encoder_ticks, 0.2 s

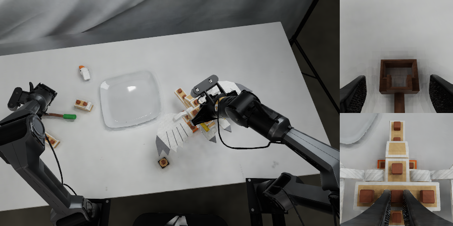R joints 34 78 -52 -4 40 8, 276 -122 175, 44 25 -86, 48 -88 -1, 13. L joints 21 126 -78 57 43 -104, 412 537 31, 13 62 -77, 97 -23 -2, 65. Camera -20 -13 840, 40 1 -92, -11 -99 -6
2432,2934,1459,2005,2501,2138,13,2291,3487,1161,2700,2540,870,65

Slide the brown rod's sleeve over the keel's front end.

2432,2934,1459,2005,2501,2138,0,2303,3501,1155,2711,2519,862,65
